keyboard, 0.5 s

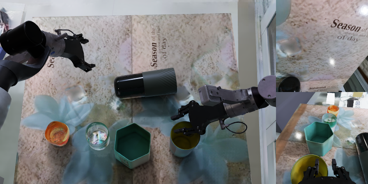R 108 959 302, -85 50 -15, -17 2 99, 31. L -147 964 514, 45 85 29, -27 -18 94, 70. Camera 1077, 0 93 38, 100 0 0

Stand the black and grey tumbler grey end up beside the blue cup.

R> d6 r10 z2
